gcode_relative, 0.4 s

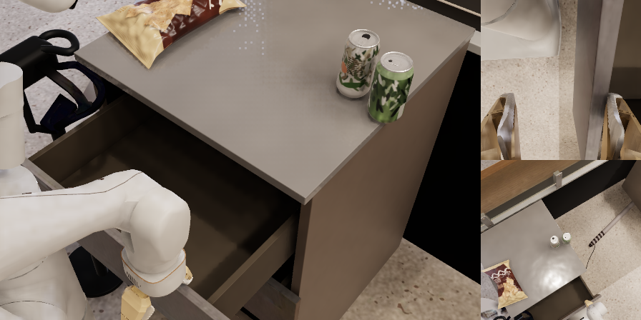R 116 -177 -140, 0 7 -100, 100 -5 0, 113. Camera -196 -593 758, 54 41 -74, 61 -79 0

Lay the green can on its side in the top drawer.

G91 G1 X26.5 Y-6.3 Z70.7 A1.9 B0.3 C-1.8 S112.4
